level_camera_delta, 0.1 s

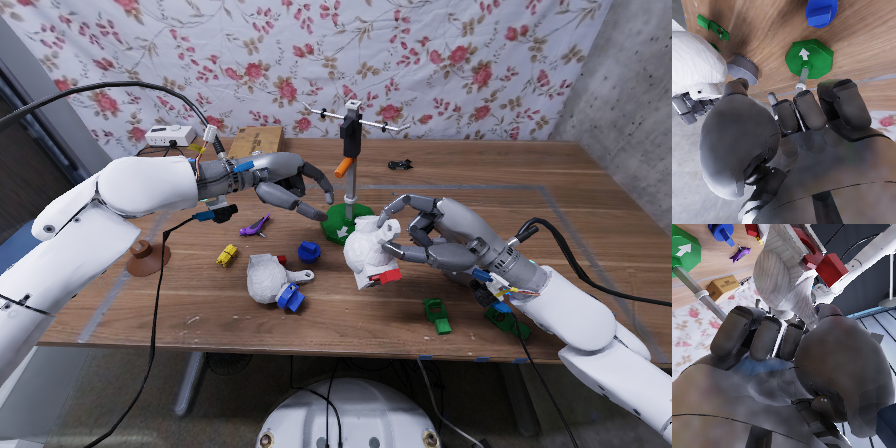R 66 313 273, -98 14 -13, 17 32 -93, 21, tips -38 -146 234, -38 -176 234, -13 -138 139, 5 -143 129, 24 -148 124. L -26 361 379, 65 72 -23, 19 15 97, 38, tips -59 144 226, -57 191 226, -25 148 130, -6 152 122, 12 163 111. Camera 538, -1 73 69, 100 1 0

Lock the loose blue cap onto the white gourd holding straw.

R500500500500500500479i500500500 L473541514524512528502t500501500i500499500
